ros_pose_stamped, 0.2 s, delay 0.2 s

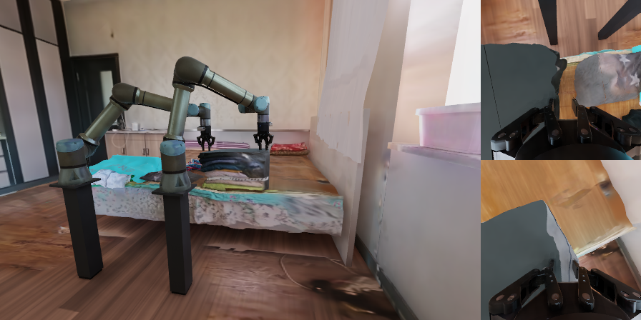R 420 -708 272, 8 -3 -100, -44 -90 0, 43. L 486 -289 246, -1 0 -100, 11 99 0, 45. Camera -887 -803 438, 97 18 -18, 19 -98 0
right_pose: {position: {x: 0.4196, y: -0.7076, z: 0.2715}, orientation: {x: 0.973, y: -0.225, z: 0.041, w: 0.008}}
right_gripper: {position: 0.0434}
left_pose: {position: {x: 0.4856, y: -0.2893, z: 0.2461}, orientation: {x: -0.057, y: -0.998, z: 0.001, w: 0.006}}
left_gripper: {position: 0.0448}

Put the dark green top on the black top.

right_pose: {position: {x: 0.4191, y: -0.7079, z: 0.2664}, orientation: {x: 0.973, y: -0.226, z: 0.041, w: 0.007}}
right_gripper: {position: 0.0438}
left_pose: {position: {x: 0.4862, y: -0.2892, z: 0.2429}, orientation: {x: -0.058, y: -0.998, z: 0.002, w: 0.006}}
left_gripper: {position: 0.0442}
